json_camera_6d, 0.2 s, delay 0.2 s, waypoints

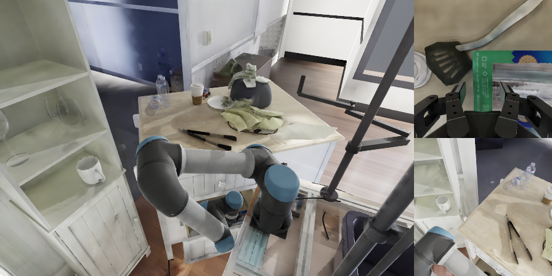R 105 455 1172, -5 66 75, 96 -16 21, 49. Camera 1344, 0 -80 -60
{"arm": {"position": [0.105, 0.455, 1.172], "rotation": [-0.260, -0.733, 0.628, 0.964, -0.160, 0.212], "gripper": 0.049}}

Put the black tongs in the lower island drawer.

{"arm": {"position": [0.047, 0.365, 1.080], "rotation": [-0.252, -0.734, 0.630, 0.966, -0.156, 0.205], "gripper": 0.052}}
